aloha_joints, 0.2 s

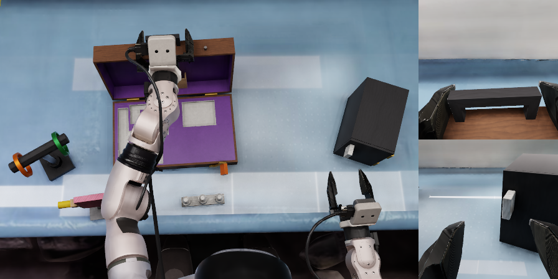R joints 27 -48 8 -10 44 -28 -2, 249 -260 97, 100 6 -8, 6 -100 0, 59. L joints -70 27 -30 36 -53 23 30, 521 123 211, 97 5 -24, 5 -100 0, 83. Camera 98 33 940, 27 0 -96, 0 -100 0
[-1.230, 0.465, -0.523, 0.626, -0.922, 0.402, 0.521, 0.99, 0.474, -0.841, 0.143, -0.181, 0.760, -0.492, -0.041, 0.70]

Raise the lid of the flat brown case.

[-1.221, 0.469, -0.517, 0.597, -0.927, 0.412, 0.545, 1.00, 0.474, -0.841, 0.143, -0.181, 0.760, -0.492, -0.041, 0.72]
